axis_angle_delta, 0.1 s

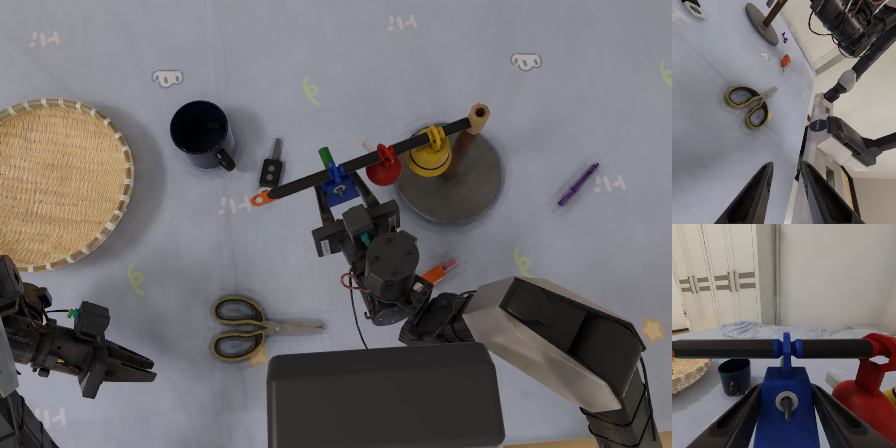R 418 11 185, 92 27 -28, 29 -96 3, 44. L 200 290 110, -28 -79 -55, -58 -32 75, 26. Camera 168 32 1002, 23 -2 -97, -8 -100 0

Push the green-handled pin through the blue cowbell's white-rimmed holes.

right rotation: 0.29 -0.29 -0.91 0.1; gripper: 0.0
left position: 0.0 0.0 0.0; rotation: -0.46 0.64 -0.62 0.1; gripper: 2.6
